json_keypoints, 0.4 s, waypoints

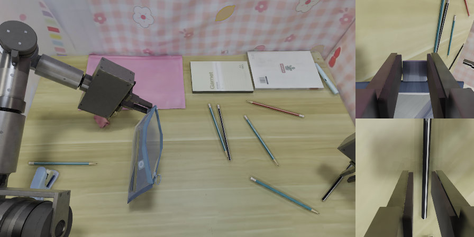R 333 -367 58, 0 0 -100, -79 -61 0, 12. L 533 148 85, -7 -81 -58, 15 -58 80, 17. Camera 212 81 586, 49 -4 -87, -4 -100 2
{"right": {"points": [333.0, -367.3, 177.6, 345.3, -357.7, 57.6, 320.2, -377.1, 57.7]}, "left": {"points": [542.1, 245.2, 154.3, 535.8, 137.1, 99.4, 530.3, 158.4, 70.2]}}

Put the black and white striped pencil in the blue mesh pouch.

{"right": {"points": [340.7, -388.9, 137.9, 352.9, -380.0, 17.8, 328.4, -399.1, 17.9]}, "left": {"points": [542.2, 245.4, 154.1, 534.7, 142.1, 92.7, 531.7, 153.7, 76.7]}}
